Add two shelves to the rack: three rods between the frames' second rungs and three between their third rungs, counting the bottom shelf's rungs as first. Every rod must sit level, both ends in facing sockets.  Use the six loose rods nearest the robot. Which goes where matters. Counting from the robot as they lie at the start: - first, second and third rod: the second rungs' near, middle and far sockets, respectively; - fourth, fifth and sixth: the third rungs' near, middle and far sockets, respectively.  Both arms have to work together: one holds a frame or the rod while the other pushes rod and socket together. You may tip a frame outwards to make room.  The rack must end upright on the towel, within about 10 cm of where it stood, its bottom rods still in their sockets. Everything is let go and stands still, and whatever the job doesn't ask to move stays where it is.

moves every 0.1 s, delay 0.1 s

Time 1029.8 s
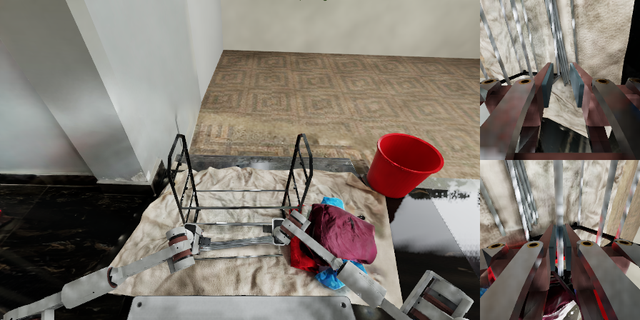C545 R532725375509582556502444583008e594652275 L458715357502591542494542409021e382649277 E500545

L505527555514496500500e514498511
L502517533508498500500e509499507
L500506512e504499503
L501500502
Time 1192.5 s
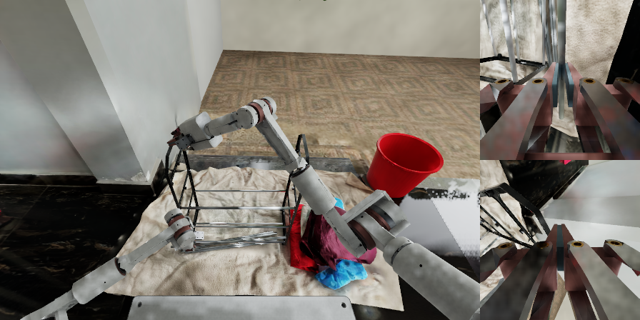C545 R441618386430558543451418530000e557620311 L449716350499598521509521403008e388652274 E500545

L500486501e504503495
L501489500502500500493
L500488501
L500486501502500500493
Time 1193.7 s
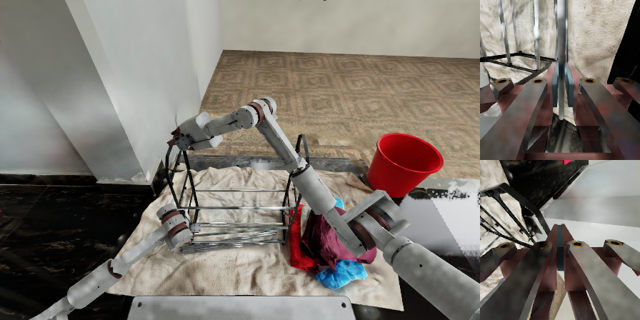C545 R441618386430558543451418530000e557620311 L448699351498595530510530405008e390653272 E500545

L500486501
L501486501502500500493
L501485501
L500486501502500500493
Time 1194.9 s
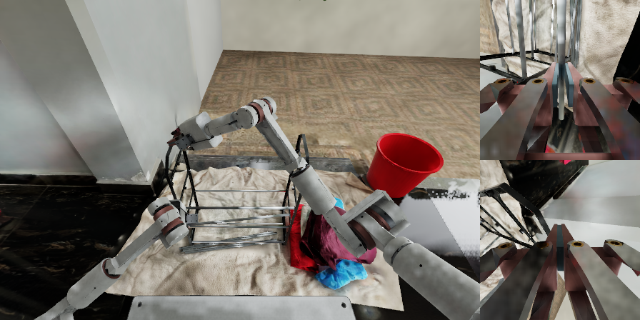C545 R441618386430558543451418530000e557620311 L448682353496592539511539409008e394653273 E500545

L501487502
L501489506503498500493
L501491511504497501493
L501492512503497501493
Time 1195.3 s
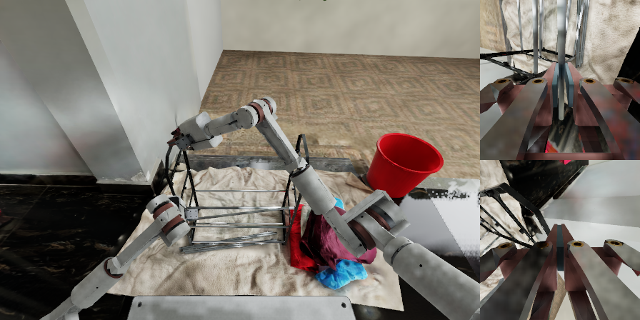C545 R441618386430558543451418530000e557620311 L448677355495590543513543411008e398653274 E500545

L502491513503496501493e514499503
L502491512503496501493e516500501
L502494508502497500493
L505497508502499500493
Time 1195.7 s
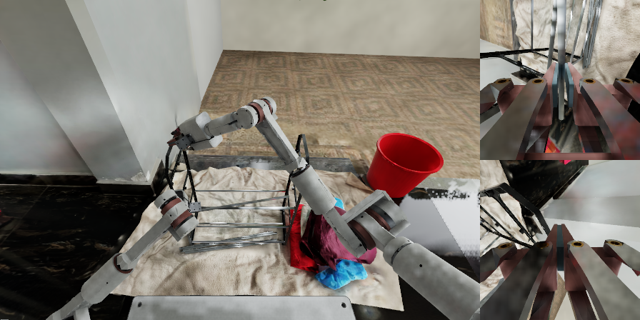C545 R441618386430558543451418530000e557620311 L449674360492588546517547413008e402652276 E500545

L508498510502499500493
L509497511502498501493
L510497511502499501493
L510497510502499500493
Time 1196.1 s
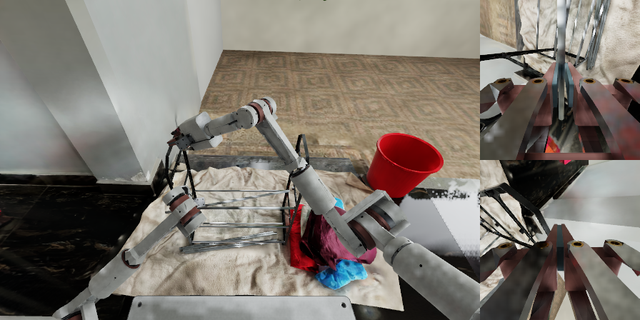C545 R441618386430558543451418530000e557620311 L452673364490587548518549415008e406651278 E500545

L510498509502499500493e511499501
L512500508e511499501
L513501507501500500493
L512500507502501500493
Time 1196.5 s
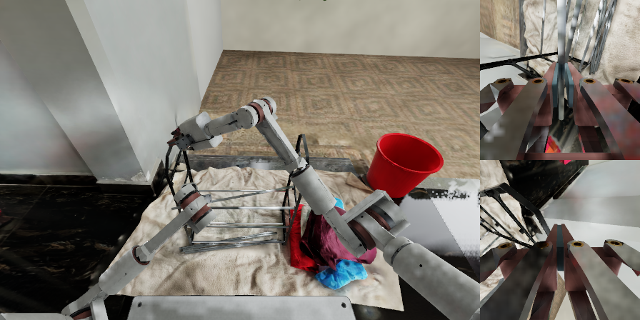C545 R441618386430558543451418530000e557620311 L457673368489586550519551416008e409650279 E500545

L512500507
L509500506
L507500509501500501493
L507502511502501501493
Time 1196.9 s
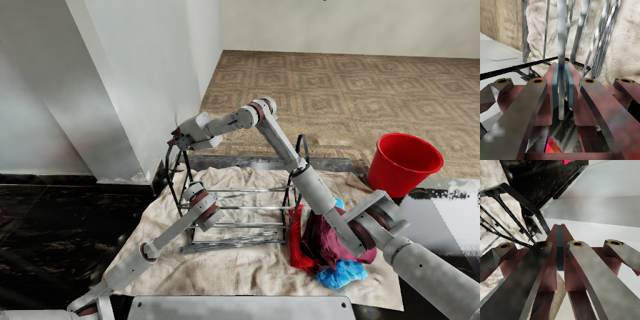C545 R441618386430558543451418530000e557620311 L461673371489585551518553417008e412649281 E500545

L507502512502502500493
L506502513
L505502513501502500493
L504503513501503500493e494496508
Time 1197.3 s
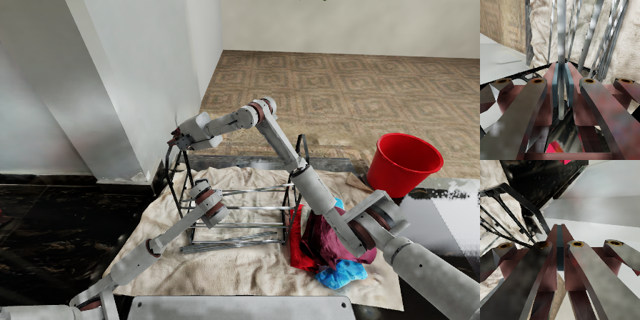C545 R441618386430558543451418530000e557620311 L464674376491584554516555418008e412648284 E500545

L501504513501503500493
L500503514501503500493
L500503514501502500493
L500503514501502500493
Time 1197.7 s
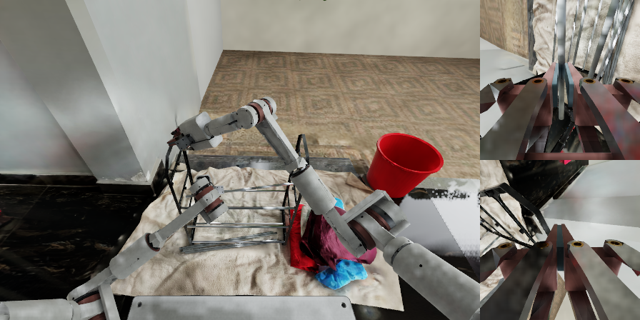C545 R441618386430558543451418530000e557620311 L465675381494583555513556418008e410647286 E500545

L500503511
L500504511501502500493
L500505513501503500493
L499505512501503500493
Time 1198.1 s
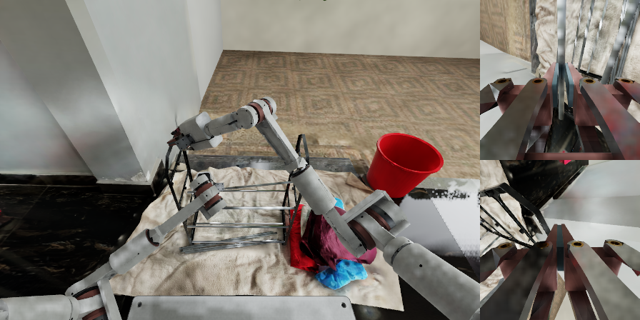C545 R441618386430558543451418530000e557620311 L466677386496583556510556418008e409646288 E500545

L500504512
L500505510501502499493
L500503506e493498504
L498504504
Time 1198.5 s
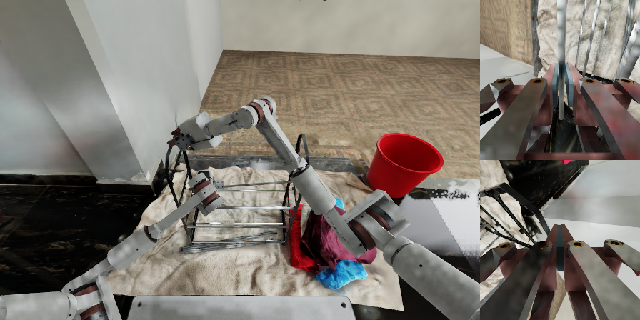C545 R441618386430558543451418530000e557620311 L465679390498582557508557418008e407645289 E500545

L498505505500501500493
L498506505500502499493
L498506505
L498506504
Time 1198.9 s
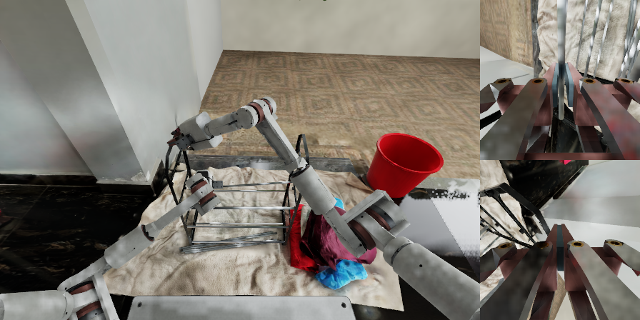C545 R441618386430558543451418530000e557620311 L465681392500582558507557418008e404645290 E500545

L499505503500501499493
L500503503
L499503503
L499503503
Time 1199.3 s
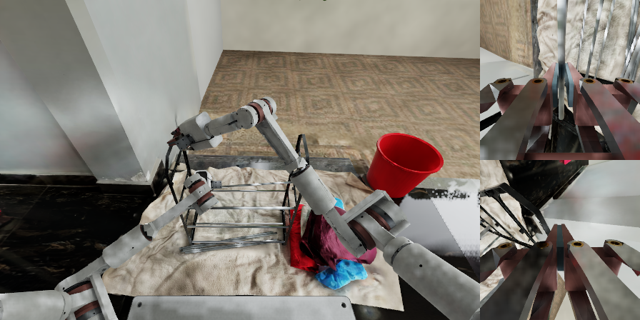C545 R441618386430558543451418530000e557620311 L465683393501582558507557418008e403645290 E500545

L499504502500501500493
L499503502
L499503502
L499503502500501499493
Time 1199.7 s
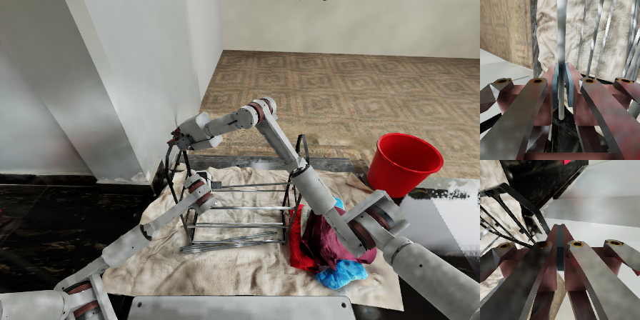C545 R441618386430558543451418530000e557620311 L465685394502582557506557418008e403645290 E500545

L499503503
L499503503
L500503502
L499503502500501499493
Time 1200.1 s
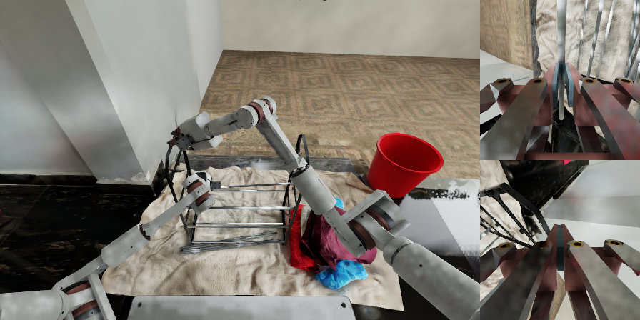C545 R441618386430558543451418530000e557620311 L464686395503582557505557418008e402645290 E500545

L499503503
L498503502
hold
hold
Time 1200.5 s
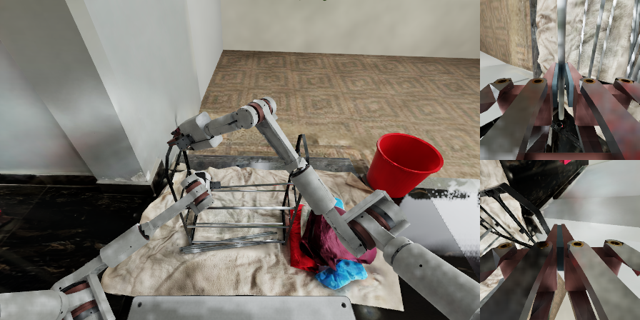C545 R441618386430558543451418530000e557620310 L465687396505582557505557418008e401645290 E500545

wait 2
R497505503
R495509506
R495509506
R495508505
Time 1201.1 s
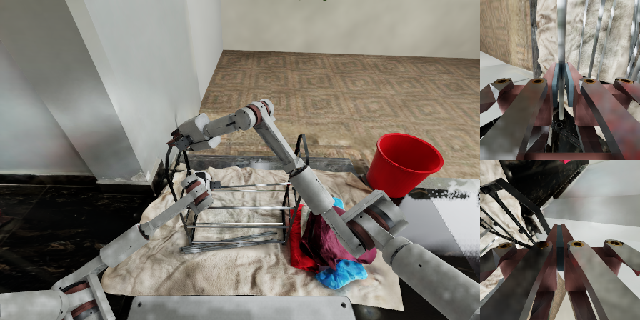C545 R439621388430558543451418530000e556620310 L464687396505582557505557418008e401645290 E500545

R495507505
R496506504
R497506503
R498506503
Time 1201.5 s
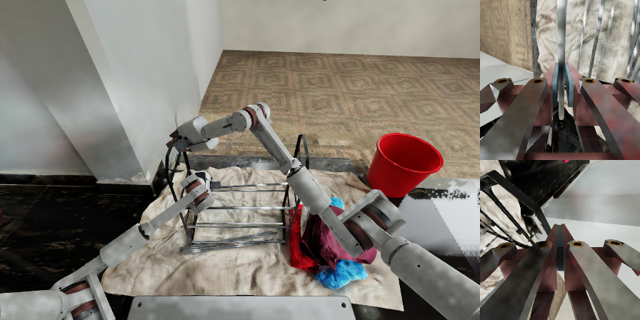C545 R437624390430558543451418530000e555620310 L464687396505582557505557418008e401645290 E500545

R498506503
R498506502
R498505502
R498504502
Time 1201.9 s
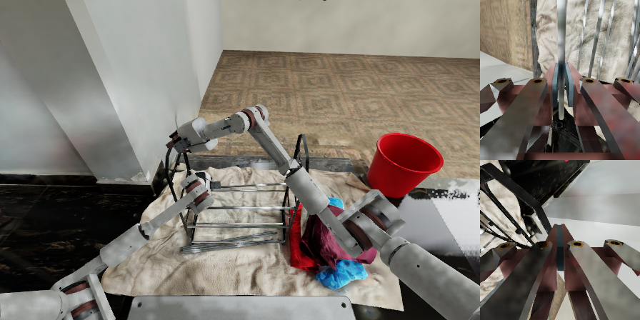C545 R437626392430557543451418530000e555620310 L464687396505582557505557418008e401645290 E500545

R499503501
R500503500e505501502
R500504499e506502502
R501505500
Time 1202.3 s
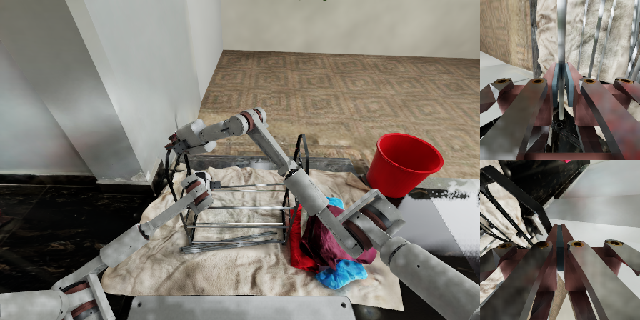C545 R436627391430557543451418530000e555620310 L464687396505582557505557418008e401645290 E500545

R501504500
R502504499
R501503499
R501504499
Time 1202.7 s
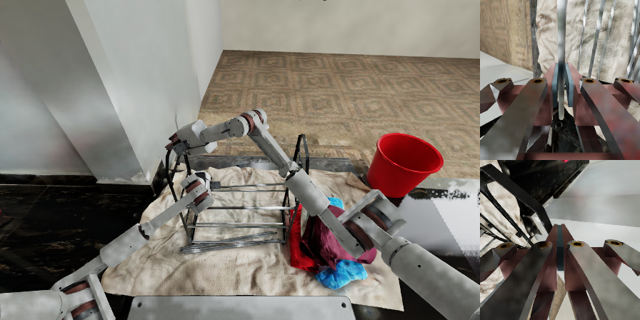C545 R436627391430556543452417529000e556620310 L464687396505582557505557418008e401645290 E500545

R501505499
R502505499
R502506499
R502506499
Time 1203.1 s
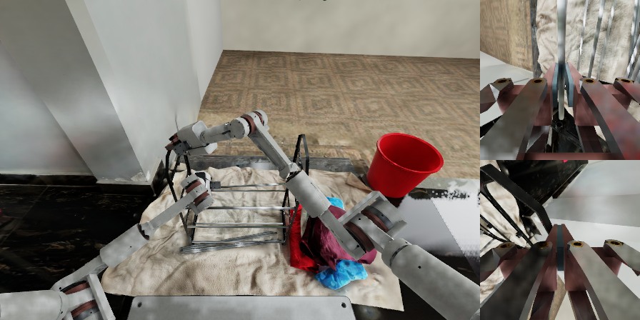C545 R436627391429556543453417529000e556621310 L464687396505582557505557418008e401645290 E500545

R502506499
R502505500
R501504500
R501504500
R501504499
R501504499
R501504500
R502504500
R502504499
R501504499
R501504500
R501504500
R501504499
R501504499 L499500501
R501504500 L497500501
R502504500 L497499500
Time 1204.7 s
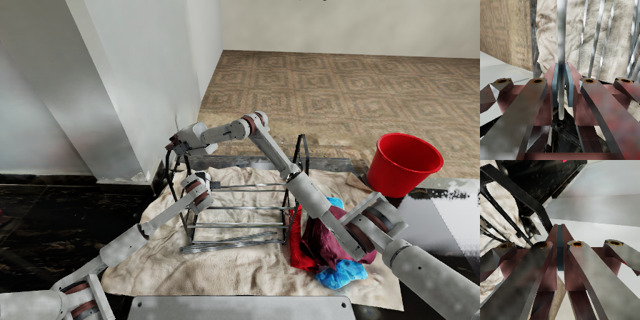C545 R436627391429555543453417529000e557621309 L464687396504582557505557418008e401645290 E500545

R502504499 L497499501
R501504499 L497499501
R501504499 L497499501
R501504500
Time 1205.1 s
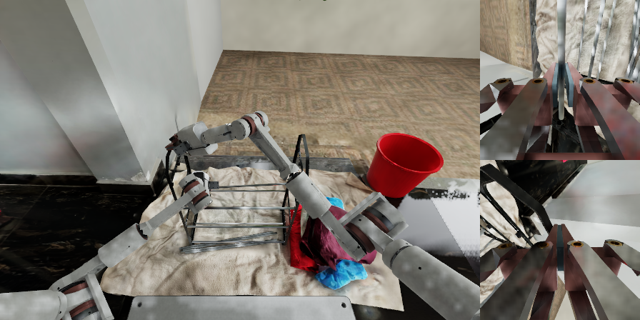C545 R436627391429555543453417529000e557621309 L463687396504582557505557418008e400645290 E500545

R501504500
R501504499
R501504499
R501504500
R501504500
R502504500
R501504499
R501504499
R501504500
R501504500
R502504499
R502504499
R501504500
R501504500
